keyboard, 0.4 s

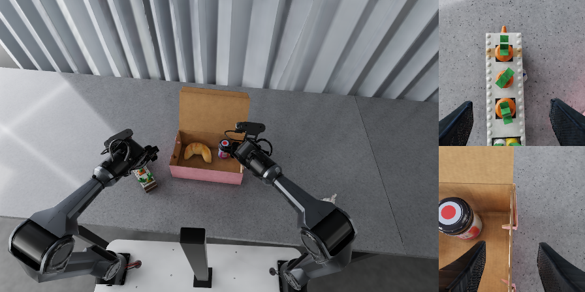R 111 710 463, 7 81 58, 99 1 -12, 46. L -256 721 414, -23 90 37, 81 -3 58, 69. Camera 834, 2 83 56, 100 -3 0

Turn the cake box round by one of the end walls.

R> a2 w1 q1 l1 x10 L> r1
